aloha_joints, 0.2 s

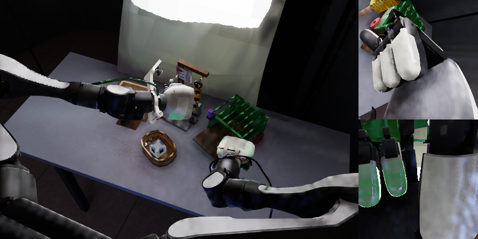R joints -42 -54 27 -105 -71 62, 347 -142 88, 16 43 -89, -98 21 -7, 25, tips 30 98 76, 35 50 81, 26 77 6, 42 73 -5, 58 70 -17. L joints 14 -61 38 75 22 47, 441 62 182, 39 26 -88, 42 -91 -9, 34, tips 18 -98 73, 21 -43 87, 10 -74 11, 26 -74 1, 43 -74 -10. Camera -126 -221 880, 57 27 -77, 41 -91 0
[0.247, -1.070, 0.668, 1.316, 0.389, 0.815, 0.36, 0.018, -0.098, 0.073, 0.021, -0.043, 0.087, 0.010, -0.074, 0.011, 0.026, -0.074, 0.001, 0.043, -0.074, -0.010, -0.735, -0.949, 0.477, -1.837, -1.242, 1.082, 0.26, 0.030, 0.098, 0.076, 0.035, 0.050, 0.081, 0.026, 0.077, 0.006, 0.042, 0.073, -0.005, 0.058, 0.070, -0.017]

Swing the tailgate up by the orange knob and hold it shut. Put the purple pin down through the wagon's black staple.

[0.238, -1.571, 0.950, 1.524, 0.799, 0.562, 0.42, 0.018, -0.098, 0.073, 0.021, -0.044, 0.087, 0.010, -0.074, 0.011, 0.026, -0.074, 0.001, 0.043, -0.074, -0.010, -0.768, -0.965, 0.612, -1.711, -1.205, 1.363, 0.42, 0.030, 0.100, 0.077, 0.034, 0.048, 0.082, 0.026, 0.077, 0.006, 0.042, 0.073, -0.005, 0.058, 0.070, -0.017]
